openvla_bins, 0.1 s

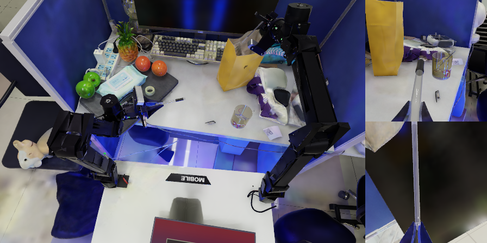R 297 -364 765, -11 -66 74, -87 -30 -40, 2. L -89 -67 848, 97 -21 12, 25 85 -47, 8. Camera 894, 1 -47 -88

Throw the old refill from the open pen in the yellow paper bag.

128 128 128 128 128 128 0 128 128 128 128 128 128 0
